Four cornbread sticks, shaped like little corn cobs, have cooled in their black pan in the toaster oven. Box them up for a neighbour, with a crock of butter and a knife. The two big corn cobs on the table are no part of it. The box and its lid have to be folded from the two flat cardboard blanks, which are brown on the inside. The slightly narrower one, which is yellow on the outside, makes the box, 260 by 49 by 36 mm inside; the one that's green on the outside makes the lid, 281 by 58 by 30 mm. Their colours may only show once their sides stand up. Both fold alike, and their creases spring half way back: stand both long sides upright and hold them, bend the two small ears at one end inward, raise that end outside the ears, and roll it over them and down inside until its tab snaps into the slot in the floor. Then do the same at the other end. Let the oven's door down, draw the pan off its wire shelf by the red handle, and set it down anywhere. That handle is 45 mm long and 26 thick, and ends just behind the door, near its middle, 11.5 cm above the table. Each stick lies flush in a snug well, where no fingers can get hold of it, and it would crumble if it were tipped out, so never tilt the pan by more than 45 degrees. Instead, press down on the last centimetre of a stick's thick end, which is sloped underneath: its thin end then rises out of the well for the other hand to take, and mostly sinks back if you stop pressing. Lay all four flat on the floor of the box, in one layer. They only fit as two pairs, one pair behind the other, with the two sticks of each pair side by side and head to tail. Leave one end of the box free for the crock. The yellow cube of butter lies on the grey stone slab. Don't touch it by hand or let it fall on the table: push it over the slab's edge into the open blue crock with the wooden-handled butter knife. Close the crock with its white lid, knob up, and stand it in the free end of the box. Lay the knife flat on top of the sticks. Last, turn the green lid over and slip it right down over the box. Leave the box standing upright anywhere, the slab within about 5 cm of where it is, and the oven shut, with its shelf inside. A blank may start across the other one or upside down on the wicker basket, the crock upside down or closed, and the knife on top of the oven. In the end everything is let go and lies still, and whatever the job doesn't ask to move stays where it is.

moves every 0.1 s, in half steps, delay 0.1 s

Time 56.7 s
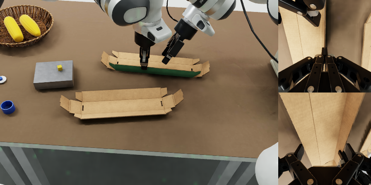C548 R528673446449581471490461409088e587560364 L510673436501600498492498400003e418566371

R490490463492498504500 L502506504
R490490463492498504500 L502506504
R490492463492498504500 L502506506
R490496463492496504500 L502506506
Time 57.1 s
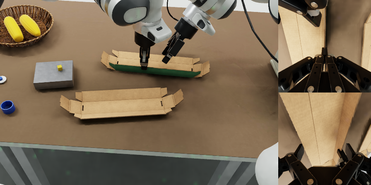C548 R528672446449581471490461408088e587559363 L510673435501600498492498400003e418566371

R490498465492496504500 L502506506
R490500465492496504500 L502506506
R490500465492496504500 L502506506
R490500465492496504500 L502506506
R490500467492496504500 L502506506
R490500467492496504500 L502506506
R490500467492496504500 L502506506
R490500467492496504500 L502506506
R490500467492496504500 L502506506
R490500467492496504500 L502506506
R490500467492496504500 L502506506
R490500467492496504500 L502506506
R490500467492496504500 L502506506
R490498465492496504500 L502506506
R490496465492496504500 L502506506
R488494463492498504500 L502506506
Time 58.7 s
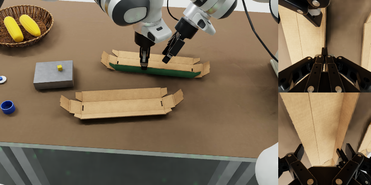C548 R528671445449581471490461408088e587559363 L510673435501600498492498400003e418566371

R488492463492498504500 L502506506
R488490463492498504500 L502506506
R488490463492496504500 L502506506
R488490463492496504500 L502506506
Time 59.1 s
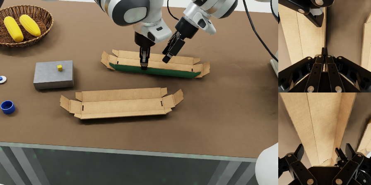C548 R528670445448581472490461408088e587558362 L510673435501600498492498400003e418566371

R488490465492498504500 L502506506
R490494471492498504500 L502506506
R491496476494498504500 L502506506
R491496482494500504500 L502506506
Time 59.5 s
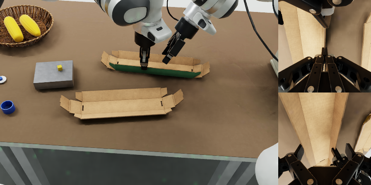C548 R527669442449580470491460409088e587557361 L510673435501600498492498400003e418566371

R491496486494500504500 L502506506
R491496488496500504500 L502506506
R491496490496500504500 L502506506
R493496490496500504500 L502506506
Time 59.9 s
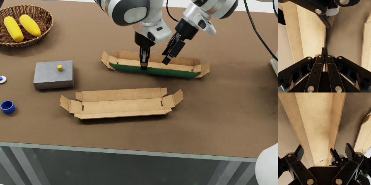C548 R527669441449580469491460409088e587557360 L510673435501600498492498400003e418566371

R493496490496500504500 L502506506
R491496490496500504500 L502506506
R492496492496500504500 L502506506
R492496492496500504500 L502506506
R492496492496500504500 L502506506
R492496492496500504500 L502506506
R492496492496500504500 L502506506
R494496494 L502506506
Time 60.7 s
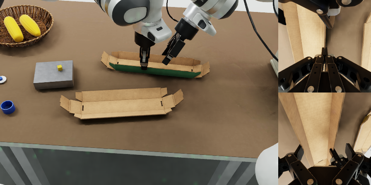C548 R527669441448580469491459409088e587557360 L510673435501600498492498400003e418566371

R494496496 L502506506
R496496496 L502506506
R496498496 L502506506
R496498496 L502506506
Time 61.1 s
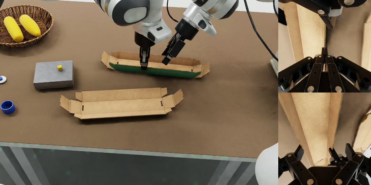C548 R527669440448579469491458410088e587557360 L510673435501600498492498400003e418566371

R496498496 L502506506
R496498496 L502506506
R496498496 L502506506
R496498498 L502506506
L502506506
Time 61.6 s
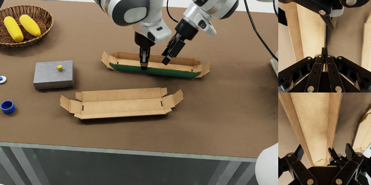C548 R527669440447579468491458410088e587557360 L510673435501600498492498400003e418566371

L502506506
L502506506
L502506506
L502506506
L502506506
R496506500506500500500 L502506506
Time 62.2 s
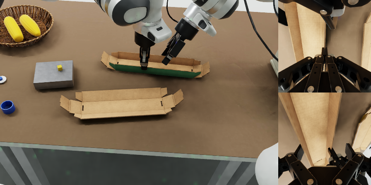C548 R527669440447579468492458410088e587557360 L510673435501600498492498400003e418566371

R498512498512500499500 L502506506
R498520498520500499500 L502506506
R500526498528502496500 L502506506
R502528498534502494500 L502506506
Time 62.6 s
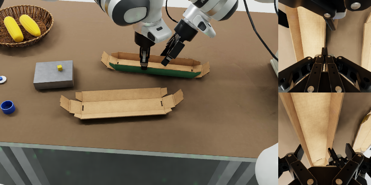C548 R526670440446579471493462408088e587556359 L510673435501600498492498400003e418566371

R506526496540502494500 L502506506
R508524496542502492500 L502506506
R514522497544502491500 L502506506
R516520499546502491500 L502506506
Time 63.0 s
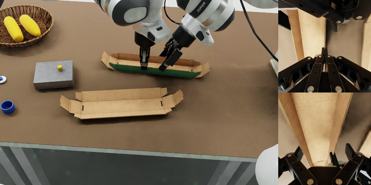C548 R524673439447583485493478403088e586553354 L510673435501600498492498400003e418566371

R516520499546502491500 L502506506
R518516499534502492500 L502506506
R518510497520502493500 L502506506
R520508505512502493493 L502506506
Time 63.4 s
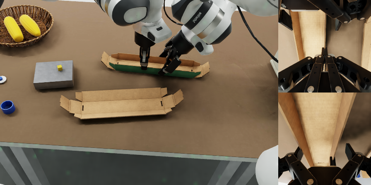C548 R524676439448585501492496400088e585549349 L510673435501600498492498400003e418566371

R521508515508502494493 L502506506
R523510521506502494486 L502506506
R521512519504502496492 L502506506
R521514517504502496493 L502506506
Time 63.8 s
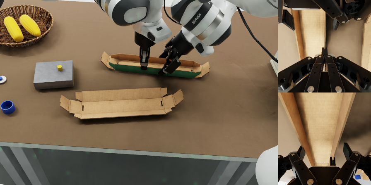C548 R524675440449586503491499400077e585549348 L510673435501600498492498400003e418566371

R519516511 L502506506
R519516511 L502506506
R519516511 L502506506
R519516511 L502506506
R519516511 L502506506
R515514511 L502506506
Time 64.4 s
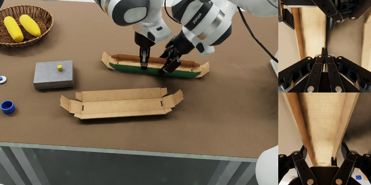C548 R525675440449586504491499400073e585549348 L510673435501600498492498400003e418566371

R509510512 L502506506
R503504510 L502506506
R500500508 L502506506
R498498506 L502506506
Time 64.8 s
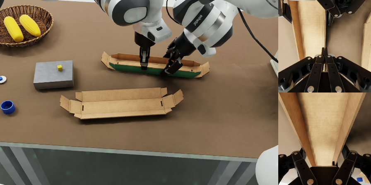C548 R527677441450586504490500400073e585549349 L510673435501600498492498400003e418566371

R498498506 L502506506
R498498506 L502506506
R498498506 L502506506
R498498506 L502506506
R498498506 L502506506
R496498506 L502506506
R496496506 L502506506
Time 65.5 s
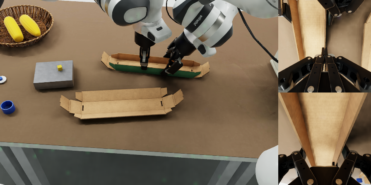C548 R527677441450587504491500400073e585549349 L510673435501600498492498400003e418566371

R496496506 L502506506
R496496506 L502502504500500500514
R496496506 L502498504500500500514
R496496506 L498468504502500500514
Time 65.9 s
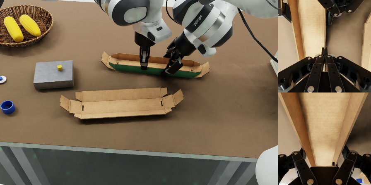C548 R527677441450587505491500400073e585549349 L509674435501600498492498400009e418566371

R496496506 L496434506504502502500
R496496506 L500410504506504502500
R496496504 L472418508506504502522
R496498500 L444436509504504502522
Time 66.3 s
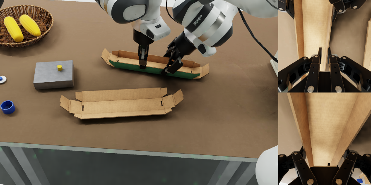C548 R527677441450587505491501400073e585549349 L508672438501600498494499400017e417566371

R496500498 L427456512502504502521
R496500498 L408476509500506502527
L406488503500506502519
L414490501502506500518
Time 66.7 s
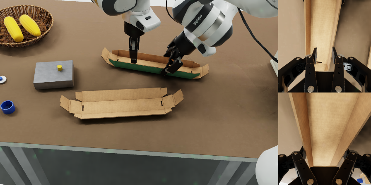C548 R527677442450587505491501400073e585549349 L498669443500600499494499400046e413563369

R498500500498500492500 L422490498502506500524
R500502500497500484500 L432486496504506500519
R502500500497500480500 L440484493504506500519
R502500502499500482500 L450480493504506500505
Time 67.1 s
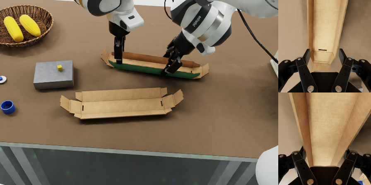C548 R527677441454589504492500400073e584550349 L486672447500600498494498400074e408562369

R504500504499502484500 L459478490504506500500
R506500504499502490500 L473474488504506500500
R510502501499502478500 L487472485506506500500
R514502501498502468500 L495472482506504500500
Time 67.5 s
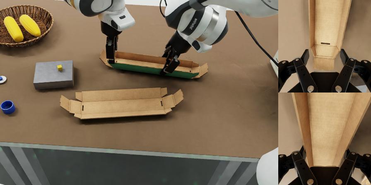C548 R527678441462592503492500400073e583550349 L480673448500600498494498400077e406561368

R514504501498500458500 L499470482506504500500
R510502499495500454500 L499470482504504502500
R512502497493502452500 L499470484504504502500
R514504501493502450500 L499472484504504502500
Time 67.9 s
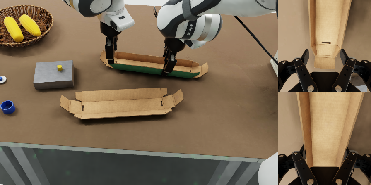C548 R529678441482598503492501400073e580550348 L480673448501600498493498400077e406560368

R510508503494502466500 L499472484
R508512504495502480500 L499472484
R508514504496502492500 L499472484
R512516503496502496500 L499472484
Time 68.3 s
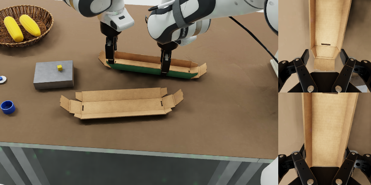C548 R529679441499600502492502400073e576551349 L480673448501600498493498400077e406560367

R510512501 L499472486
R510510499 L499476490
R508504500496500496490 L498482494
R508500500496500496490 L498492498
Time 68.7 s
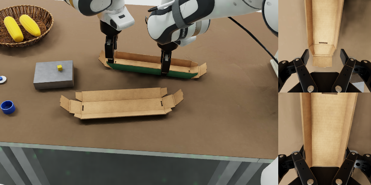C548 R530680441499600502491502400073e576552350 L480670446500600499492499400077e406558365

R508500500496500496491
R508502498 L500506504
R508504498 L502510506
R508502498 L502508506
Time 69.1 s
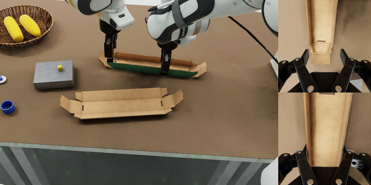C548 R530679442499600501491501400064e576552350 L480668445499600500491500400077e407556363

R508502498 L504508506
R508502498 L504506506
R508502498 L504506506
R508502498 L504506506
R506504498 L504506506
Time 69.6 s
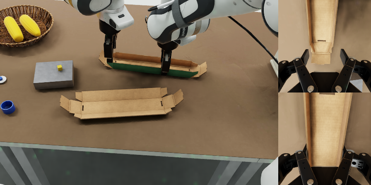C548 R530679441500600501491501400064e576552350 L479669445499600501492500400077e407556363

R504504498 L506506504
R502504498 L506506504
R502504498 L506506504
R502504498 L506506504
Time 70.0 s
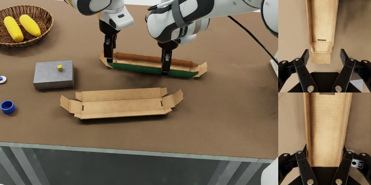C548 R530679441500600500491500400064e575552350 L479669446499600501492500400077e407556363

R502504498 L506506504
R502504498 L506506504
R502504498 L504504504
R502504498 L504502504
R502504498 L504498506
R502502498 L502496506
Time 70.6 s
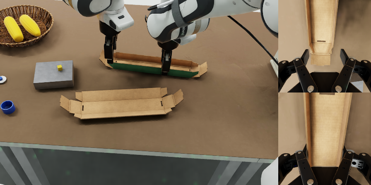C548 R530679441501600500491500400064e575552350 L480670445500600500492500400077e407557364

L502496506
L502496506
L497508516500506500500
R502502498500502500500 L494520528500512500500
L494536526500510500500
L495550524502508500500
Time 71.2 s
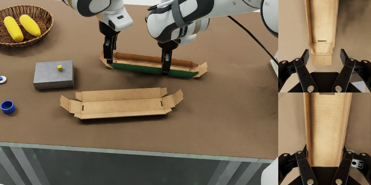C548 R530679441501600500491500400064e575552350 L479671446500600499489499401077e406558365

R502502498500504500500 L499538516502504500478
L503520512502504502478
R500502498500506500500 L503500510502504504460
R500500500 L501488510504502504474
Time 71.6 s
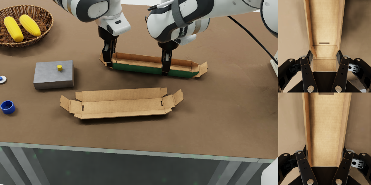C548 R531679441501600500490500400064e575552350 L479677448502600498488498401057e406560368

L500484508504502504460
R498500500500506502500 L500484506504502504473
R498500500500506502500 L500482504504502506486
R498500500502506502500 L498480502502502506500
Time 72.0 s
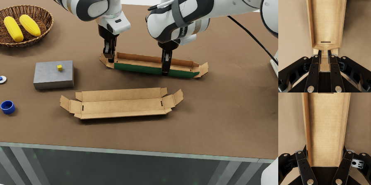C548 R531680441501600500489500401064e575552350 L479676449502600499487499401015e406560368

R498500500502504502493 L498468502502502506507
R498500500502504502493 L496460500502502506500
R498500500502502502493 L494454498502502506500
L494454492500502506500
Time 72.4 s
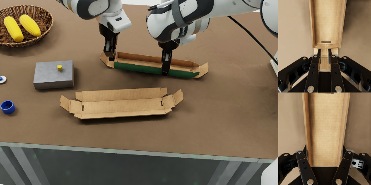C548 R531679441501600500487500401063e575552350 L480674450503600500487500401019e406560368

L491454490500502506500
L491458488
L491460486
L489460487
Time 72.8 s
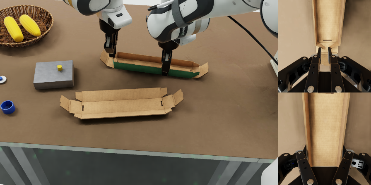C548 R531679441501600500487500401063e575552350 L480670450502600501486501401019e406559366

L489464487
L487470489496454504500
L487476489496410504500
L487482491496372504500
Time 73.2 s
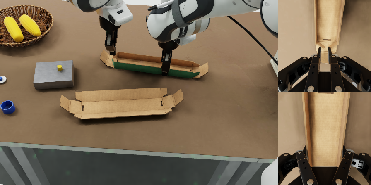C548 R531679441501600500487500401063e575552350 L480668450503600500496501400019e407558365

L487484491496356506500
L489482489496348506500
L491480488498344508500
L489480491498344508500
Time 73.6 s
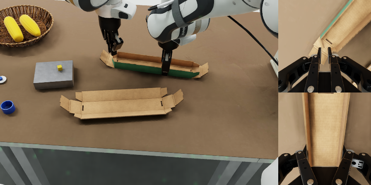C548 R531679441501600500487500401063e575552350 L480668450504600500560498420019e409557364

L489480491498342508500
L489480491498388506500
L489482491498432506500
L489482491498466506500
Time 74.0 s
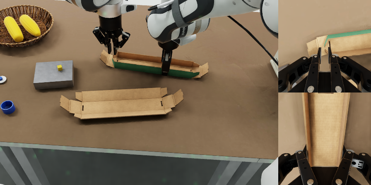C548 R531679441501600500487500401063e575552350 L480668450502600501597498475019e412557362

L489482491498482504500
L489484491498488504500
L491484490498492504500
L491484490498494506500
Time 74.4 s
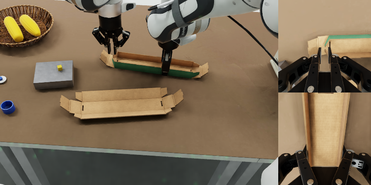C548 R531679441501600500487500401063e575552350 L480668450502600500599498483019e412556362

L491484490500494506500
L491484490500494506500
L491484490500494506500
L491484490500494506500
L491484490500494506500
L492484492500496504500
L492488492
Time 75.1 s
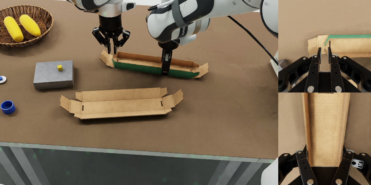C548 R531679441501600500487500401063e575552350 L480667450502600500599498485019e412556361

L490490493
L492492492
L492492492
L492492492
L492492492
L492492492
L494492492
L496494494
